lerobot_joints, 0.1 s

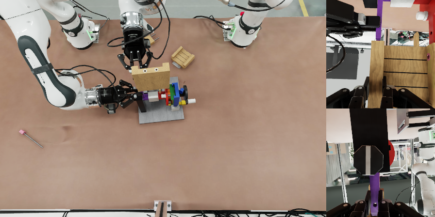R joints 12 30 6 -117 99 98 35, 494 -89 239, -12 99 1, -99 -12 6, 16. L joints -67 28 -2 -91 80 114 64, 483 -80 355, 93 9 -36, -11 99 -3, 24. Camera 827 30 932, -34 -2 -94, 0 100 -2
{"right_j1.pos": 12.1, "right_j2.pos": 30.4, "right_j3.pos": 6.1, "right_j4.pos": -117.3, "right_j5.pos": 98.5, "right_j6.pos": 97.7, "right_j7.pos": 34.8, "right_grip.pos": 18, "left_j1.pos": -66.9, "left_j2.pos": 28.3, "left_j3.pos": -1.7, "left_j4.pos": -90.6, "left_j5.pos": 80.1, "left_j6.pos": 113.7, "left_j7.pos": 64.4, "left_grip.pos": 27}

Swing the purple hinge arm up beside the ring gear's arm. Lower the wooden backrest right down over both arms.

{"right_j1.pos": 12.1, "right_j2.pos": 30.4, "right_j3.pos": 6.1, "right_j4.pos": -117.3, "right_j5.pos": 98.5, "right_j6.pos": 97.7, "right_j7.pos": 34.8, "right_grip.pos": 0, "left_j1.pos": -66.9, "left_j2.pos": 28.4, "left_j3.pos": -2.0, "left_j4.pos": -90.8, "left_j5.pos": 80.0, "left_j6.pos": 113.7, "left_j7.pos": 64.0, "left_grip.pos": 0}
